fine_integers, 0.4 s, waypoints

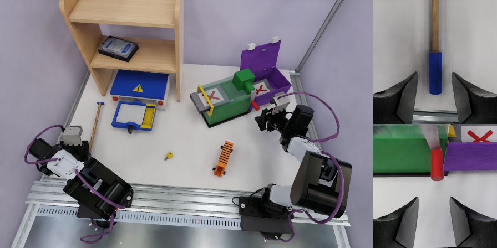R 352 -301 119, 83 41 -38, 45 -90 1, 45. L 145 427 45, 65 4 -76, 7 -100 1, 47. Camera -180 0 888, 52 2 -85, 6 -100 2
35230,-30121,11926,-23521,-5583,-15860,4543,14517,42690,4544,-29252,-1099,-10876,4715

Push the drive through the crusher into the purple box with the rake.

35225,-30120,11917,-23513,-5606,-15874,4521,14880,42712,3667,-29143,-1054,-10988,4732
